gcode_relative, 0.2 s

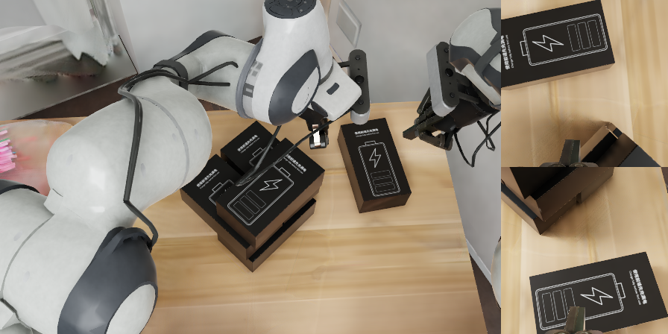R 583 -285 197, 6 49 -87, 100 -5 4, 0. L 572 -121 202, -4 -22 -98, -100 5 3, 0. Camera 6 18 1166, 47 -1 -88, -2 -100 0

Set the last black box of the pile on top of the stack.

T1 G91 G1 X13.9 Y-15.6 Z-21.0 A1.3 B0.0 C4.1 S0.0
T2 G91 G1 X3.3 Y-15.7 Z-20.5 A1.6 B0.0 C3.9 S0.4
